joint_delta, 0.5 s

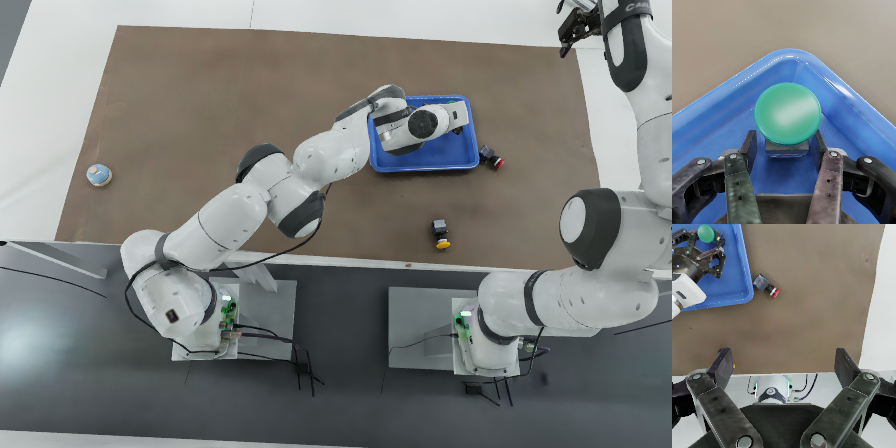R joints -10 -5 3 -85 -1 77 -5, 495 -464 431, -7 -2 -100, -2 -100 2, 88. L joints -58 61 7 -62 24 163 -40, 608 -285 20, 56 -38 -74, -56 -83 0, 52. Camera -152 28 1127, 33 1 -94, 6 -100 1

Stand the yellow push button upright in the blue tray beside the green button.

L465387527352528528463520
